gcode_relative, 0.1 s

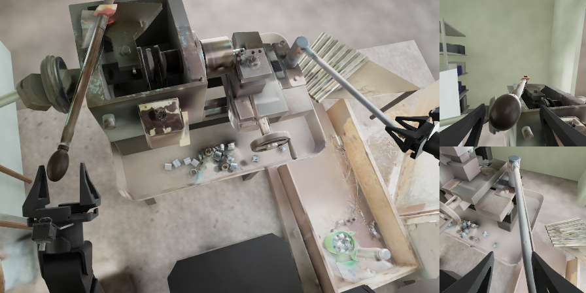R 407 -399 1089, 78 36 -52, 42 -91 -1, 44. L 432 400 1225, 95 -15 27, -16 -99 0, 65. Camera 252 231 1797, 27 -20 -94, -26 -96 13

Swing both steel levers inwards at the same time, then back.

T1 G91 G1 X0.5 Y-0.9 Z-5.6 A0.1 B-0.6 C0.9 S44.9
T2 G91 G1 X0.9 Y-0.6 Z0.0 A0.0 B0.0 C0.0 S65.9
